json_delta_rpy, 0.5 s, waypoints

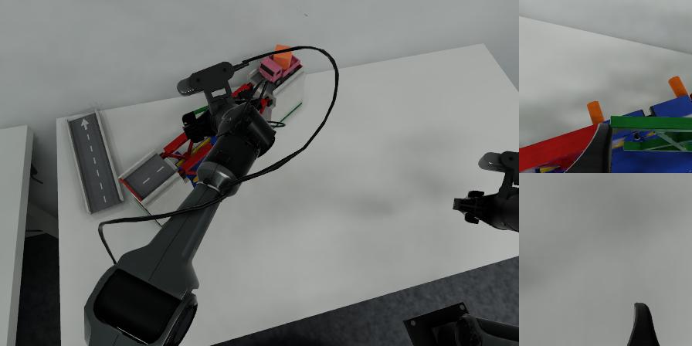R 206 -395 126, 37 -17 -91, -42 -91 0, 44. L 507 34 174, 71 14 -69, 20 -98 1, 83. Camera 98 54 740, 41 -11 -90, -26 -97 0

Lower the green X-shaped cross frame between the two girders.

{"right": {"position": {"x": 0.0, "y": 0.0, "z": 0.1}}, "left": {"position": {"x": -2.0, "y": -0.3, "z": -30.4}, "rotation": {"roll": 0.7, "pitch": 0.9, "yaw": -7.6}, "grip": 0.72}}
